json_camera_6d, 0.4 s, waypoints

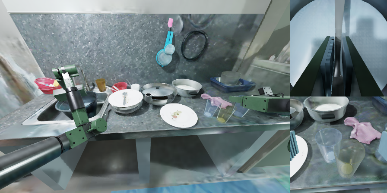R 437 10 441, 1 -11 99, 100 0 -1, 86. L -488 43 719, -18 57 80, 88 -27 38, 9. Base. Head 0 31. Camera 445, -1 -85 -52
{"right": {"position": [0.437, 0.010, 0.441], "rotation": [-0.004, -0.994, -0.108, 1.000, -0.003, -0.011], "gripper": 0.086}, "left": {"position": [-0.488, 0.043, 0.719], "rotation": [-0.437, -0.777, 0.452, 0.882, -0.272, 0.385], "gripper": 0.009}, "base": [0.000, 0.000, 0.000], "head": [0.000, 0.548]}

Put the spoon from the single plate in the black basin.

{"right": {"position": [0.437, 0.010, 0.441], "rotation": [-0.005, -0.994, -0.108, 1.000, -0.004, -0.010], "gripper": 0.086}, "left": {"position": [-0.476, 0.106, 0.743], "rotation": [-0.434, -0.734, 0.523, 0.888, -0.249, 0.388], "gripper": 0.000}, "base": [0.000, 0.000, -0.001], "head": [0.000, 0.546]}
